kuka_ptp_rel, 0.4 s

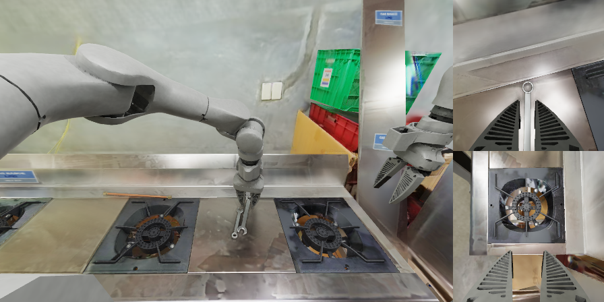R joints 66 -75 -164 -88 22 -1 76, 206 -471 157, 0 14 -99, 100 0 0, 59. L joints -15 8 120 -78 -165 29 52, 292 -58 19, 20 -5 -98, -25 -97 0, 29. Base. Camera -221 23 553, 86 0 -50, 0 -100 0

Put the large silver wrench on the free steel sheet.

R: GRIP(59.6)
L: PTP_REL {A1 0.52, A2 -0.26, A3 0.16, A4 0.42, A5 0.37, A6 -0.12, A7 -0.31}
L: GRIP(29.8)
